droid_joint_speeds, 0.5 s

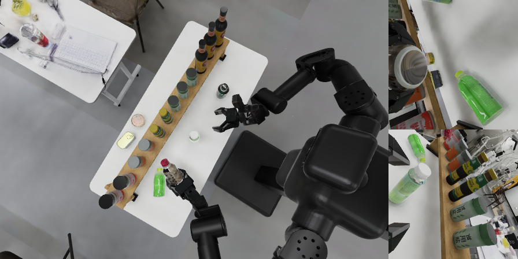R joints -28 -52 70 -128 -79 -1 -41, 403 -26 197, 74 50 -45, 33 -85 -42, 90. L joints -69 86 -105 -128 -107 -12 -33, 434 300 180, 79 -13 -60, 32 92 22, 65. Camera 397 176 1124, 7 -12 -99, -86 -51 0

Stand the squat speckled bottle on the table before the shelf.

[-0.11, 0.16, -0.15, 0.02, -0.28, 0.22, 0.07, 0.15, 0.05, -0.17, -0.03, -0.09, -0.23, 0.11, -0.24, 0.61]
